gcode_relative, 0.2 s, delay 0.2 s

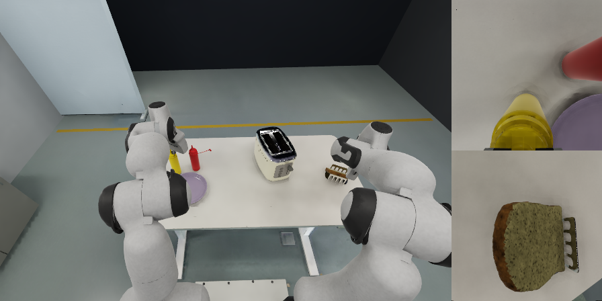R 534 -508 173, 15 -9 -99, 85 -49 17, 78. L 645 355 170, -1 0 -100, -45 -90 1, 14. Camera -83 61 961, 68 2 -74, 0 -100 -2

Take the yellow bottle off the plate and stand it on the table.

T1 G91 G1 X0.0 Y0.0 Z0.0 A0.0 B0.0 C0.0 S77.6
T2 G91 G1 X0.1 Y-0.2 Z0.4 A0.0 B0.0 C0.0 S45.5
